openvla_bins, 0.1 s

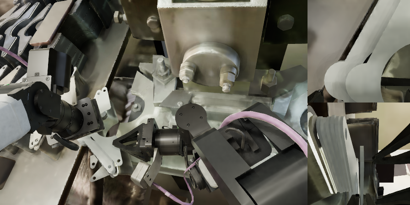R -76 91 596, -97 6 23, -22 -56 -80, 2. L -157 55 605, 8 22 97, 94 -35 0, 60. Camera 606, -19 -53 -82

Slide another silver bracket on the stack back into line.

127 127 126 128 128 128 0 128 128 128 128 128 128 171
